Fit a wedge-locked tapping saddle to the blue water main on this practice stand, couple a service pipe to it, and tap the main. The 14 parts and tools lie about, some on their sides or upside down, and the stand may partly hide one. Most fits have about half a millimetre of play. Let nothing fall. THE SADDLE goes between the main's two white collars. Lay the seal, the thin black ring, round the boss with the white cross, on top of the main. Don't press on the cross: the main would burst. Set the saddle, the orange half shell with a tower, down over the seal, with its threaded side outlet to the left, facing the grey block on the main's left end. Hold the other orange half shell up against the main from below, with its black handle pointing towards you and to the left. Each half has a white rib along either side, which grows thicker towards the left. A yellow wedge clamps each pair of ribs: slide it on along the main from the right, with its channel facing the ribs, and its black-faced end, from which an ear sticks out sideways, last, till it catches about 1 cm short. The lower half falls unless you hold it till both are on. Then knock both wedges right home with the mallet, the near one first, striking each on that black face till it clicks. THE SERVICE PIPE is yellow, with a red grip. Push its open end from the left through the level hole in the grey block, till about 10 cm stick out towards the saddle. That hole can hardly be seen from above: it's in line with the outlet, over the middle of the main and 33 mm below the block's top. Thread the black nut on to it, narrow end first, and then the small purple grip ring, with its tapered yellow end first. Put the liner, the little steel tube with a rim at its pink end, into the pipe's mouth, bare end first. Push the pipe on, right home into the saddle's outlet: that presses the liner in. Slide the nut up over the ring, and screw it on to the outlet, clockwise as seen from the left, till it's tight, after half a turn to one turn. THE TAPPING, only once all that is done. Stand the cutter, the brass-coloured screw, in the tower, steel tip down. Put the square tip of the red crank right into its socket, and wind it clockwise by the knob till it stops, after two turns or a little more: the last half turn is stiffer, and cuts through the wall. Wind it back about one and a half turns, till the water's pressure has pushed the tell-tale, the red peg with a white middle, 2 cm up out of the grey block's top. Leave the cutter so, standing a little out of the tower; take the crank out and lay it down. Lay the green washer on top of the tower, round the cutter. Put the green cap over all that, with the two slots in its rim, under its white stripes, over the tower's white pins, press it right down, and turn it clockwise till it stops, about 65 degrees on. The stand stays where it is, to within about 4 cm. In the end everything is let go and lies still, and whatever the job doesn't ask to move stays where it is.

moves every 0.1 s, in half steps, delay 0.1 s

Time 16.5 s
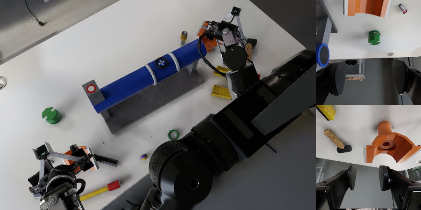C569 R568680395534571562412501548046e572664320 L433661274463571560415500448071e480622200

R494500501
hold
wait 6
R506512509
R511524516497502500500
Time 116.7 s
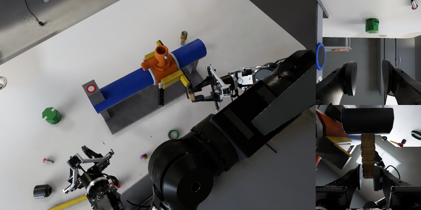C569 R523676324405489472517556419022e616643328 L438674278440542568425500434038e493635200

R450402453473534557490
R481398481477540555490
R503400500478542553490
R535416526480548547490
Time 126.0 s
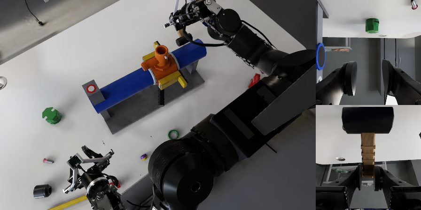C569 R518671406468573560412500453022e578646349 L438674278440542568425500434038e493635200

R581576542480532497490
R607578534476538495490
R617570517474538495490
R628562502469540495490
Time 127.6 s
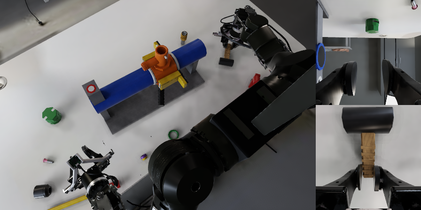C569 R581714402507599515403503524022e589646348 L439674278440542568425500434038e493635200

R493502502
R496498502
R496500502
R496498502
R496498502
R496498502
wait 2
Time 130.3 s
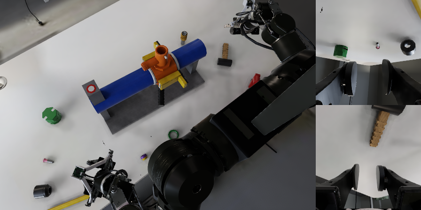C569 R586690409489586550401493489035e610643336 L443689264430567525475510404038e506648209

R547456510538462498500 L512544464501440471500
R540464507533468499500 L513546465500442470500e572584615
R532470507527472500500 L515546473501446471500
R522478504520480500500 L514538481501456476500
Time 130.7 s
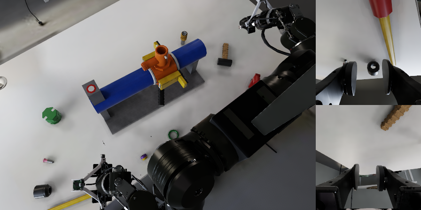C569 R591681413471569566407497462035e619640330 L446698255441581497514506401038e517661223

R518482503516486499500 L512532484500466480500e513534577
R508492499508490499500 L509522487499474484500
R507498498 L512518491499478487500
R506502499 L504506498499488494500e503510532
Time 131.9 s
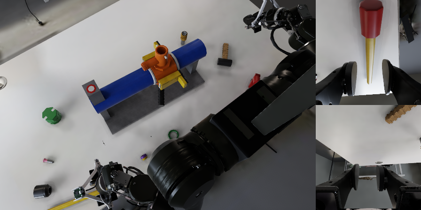C569 R593678414466564569410500456035e621638328 L448703251454587483535500406038e519667237

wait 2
L495514496
L492528491501500498500
L487540491
L481544489e498512543
L480536493e499512549
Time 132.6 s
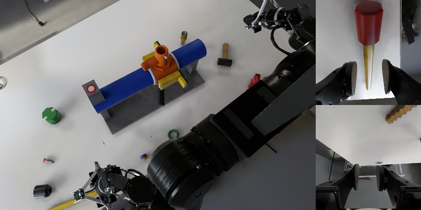C569 R593678414466564569410500456035e621638328 L445709248454587483534499406038e519668240

L486528502503498500500
L491512506
L494502501500500503500
L496498499500500503468
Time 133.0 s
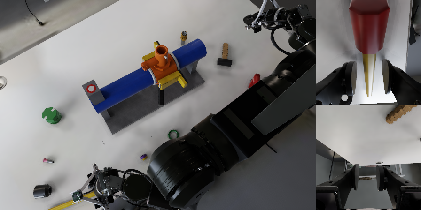C569 R593678414466564569410500456035e621638328 L444713249454587483535500406038e518669244

L497500500502500501468
L499500502500500500481e502502514
L499500502500500500490e502502514
L500500503502500501490
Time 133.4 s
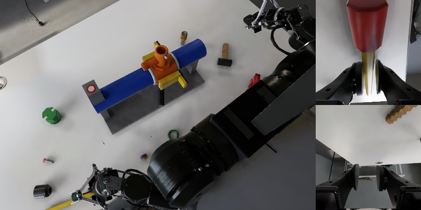C569 R593678414466564569410500456035e621638328 L443713249454587483535501406017e518669245

L500500500500500500490
hold
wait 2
L497474498500500503490
L494450498499500504490
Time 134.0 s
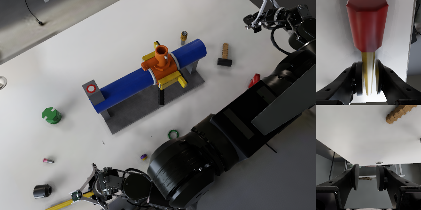C569 R593678414466564569410500456035e621638328 L443712249454587484535501406017e518669246

L482424507496512512490
L476412512491524518490
L467430518487540525490
L465456524483550527490
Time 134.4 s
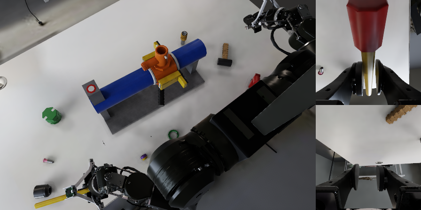C569 R593678414466564569410500456035e621638328 L439698252443581489520500402017e517668242

L463470527480552530490
L457466525481552533490
L454466526482552534490
L452466524482554534490
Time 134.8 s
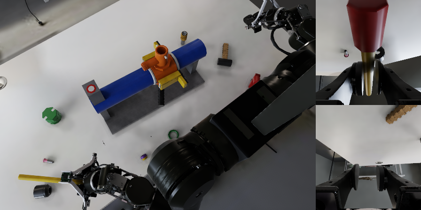C569 R593678414466564569410500456035e621638328 L430691259424565504485489402017e515666234

L455466527481554533490e464474438
L453464527482552534490
L453464530482554534490
L453464530482554534490
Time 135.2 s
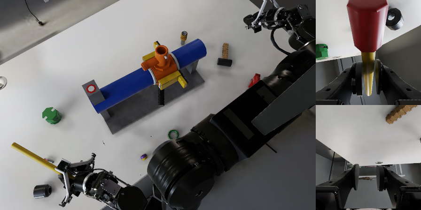C569 R593678414466564569410500456035e621638328 L422685265417549526458474413017e510662225

L453462530481552533490
L450460530479552535490
L451458533481554536490
L452458534482554534490
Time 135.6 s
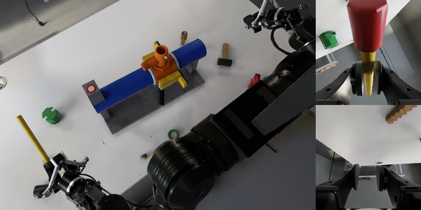C569 R593678414466564569410500456035e621638328 L413677273423532555437450441017e496655218

L452456534482554534490
L453450537482556534490
L453446537482554534490
L452442534484552535490
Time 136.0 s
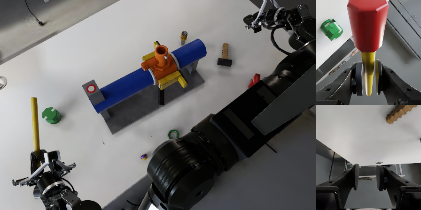C569 R593678414466564569410500456035e621638328 L405669280443525578433430474016e480646216

L454438536484552538490
L455434534484552538490
L459426535487550538490
L461416536489548539490
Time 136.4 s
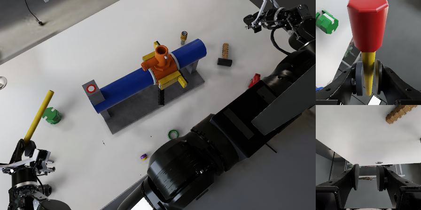C569 R593678414466564569410500456035e621638328 L401663286468526591445417504016e466637221

L472414539489548539490
L480414537490546537490
L505444536493540530490
L530472537495532521490
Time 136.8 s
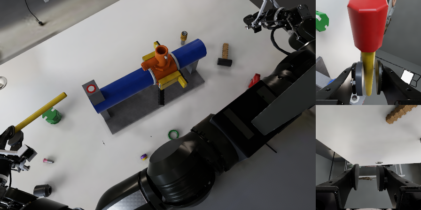C569 R593678414466564569410500456035e621638328 L399651294497532595474408530016e454630231

L536502529496518509490
L531514523499506504490
L516514509
L510510500
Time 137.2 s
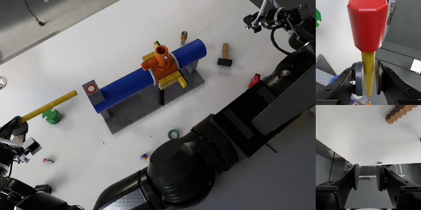C569 R593678414466564569410500456035e621638328 L404652298502534594481408534016e453629232

hold
hold
L502496501
L502496501
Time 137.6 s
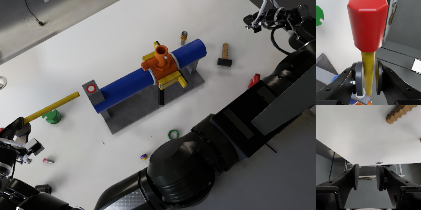C569 R593678414466564569410500456035e621638328 L404652298502534594480408534016e454630232

hold
hold
hold
L508514499
L517530497
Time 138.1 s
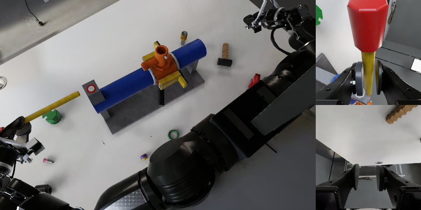C569 R593678414466564569410500456035e621638328 L405652298501533594481407533016e454630231

L523540499
L523538502501502498490
L521524508
L518516509
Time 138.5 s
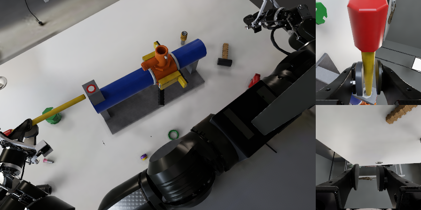C569 R593678414466564569410500456035e621638328 L408658298502533594482407533016e456632230

L511508508
L505510506
L504512508
L504514508
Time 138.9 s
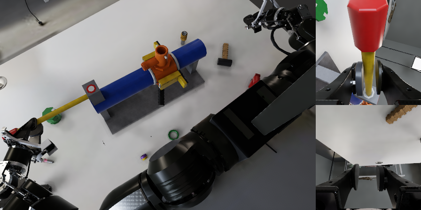C569 R593678414466564569410500456035e621638328 L410659300502532595482407532016e457633229

L511506508
L517498507
L514500505
L506502499
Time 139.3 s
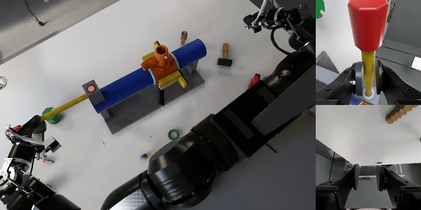C569 R593678414466564569410500456035e621638328 L412659302502531595482407531017e457634229

hold
hold
L510502503
L521502505498502499490
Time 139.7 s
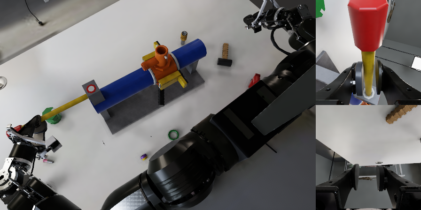C569 R593678414466564569410500456035e621638328 L412659302502532595482407531017e458634228

L531502513
L534502515
L531504515
L526504512498500499490
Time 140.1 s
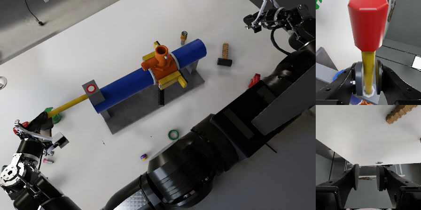C569 R593678414466564569410500456035e621638328 L418659305502532595482407532017e459634226

L517502507
L509502502
hold
hold
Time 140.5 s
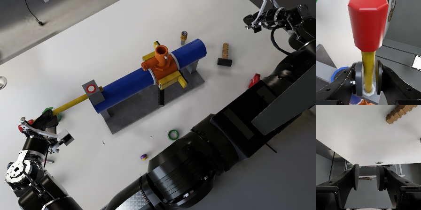C569 R593678414466564569410500456035e621638328 L420659306502532595482407532017e460634225

hold
L511502506
L523502512500502500490
L535502516
L539502518
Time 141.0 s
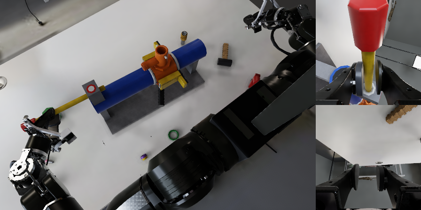C569 R593678414466564569410500456035e621638328 L423659308502532595482407532017e461634224

L542502521
L541502522
L541504522
L541502522
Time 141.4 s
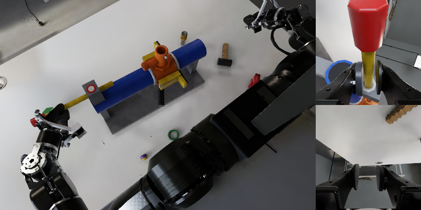C569 R593678414466564569410500456035e621638328 L429659312502533595482407532017e462635223

L541502522
L541502522
L536504522
L530504520500500500490
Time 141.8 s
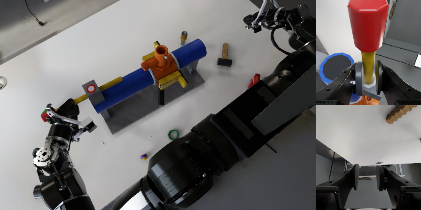C569 R593678414466564569410500456035e621638328 L435659315502533595482407532017e463637223

L519504511
L511502506
L503504502
L503504502
